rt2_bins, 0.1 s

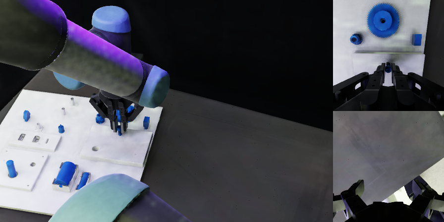R 328 -248 311, -1 1 -100, -67 -75 0, 85. L 528 280 53, 0 0 -100, 16 -99 0, 11. Camera -317 -148 911, 71 26 -66, 34 -94 0

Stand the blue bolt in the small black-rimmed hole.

0 128 128 128 128 128 128 0 126 130 129 128 128 128 255
